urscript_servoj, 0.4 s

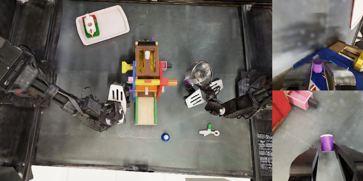R joints 27 5 52 -66 53 134, 29 -169 47, 64 36 -68, 53 -85 5, 19. L joints -25 21 22 51 67 126, -21 73 55, 68 -22 -70, 72 3 70, 19. Camera -225 26 863, 25 2 -97, 5 -100 0
servoj([0.4671, 0.0944, 0.9065, -1.1436, 0.9285, 2.3362]) # right
rq_move(179) # right
servoj([-0.4415, 0.3714, 0.3863, 0.8898, 1.1649, 2.1922]) # left
rq_move(178) # left

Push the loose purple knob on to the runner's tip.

servoj([0.6027, -0.0518, 1.0322, -1.1795, 1.0097, 2.1458]) # right
rq_move(254) # right
rq_move(255) # left
